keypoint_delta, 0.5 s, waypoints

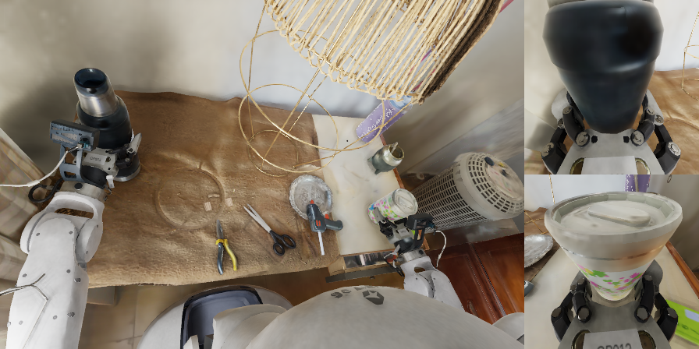R 617 656 291, -20 14 97, 98 0 20, 75. L -181 537 355, 10 -3 99, 100 0 -10, 107. Camera 701, 26 85 46, 96 -29 0

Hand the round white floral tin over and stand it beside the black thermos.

R499482499539501508459501492 L500507498520506499481506503
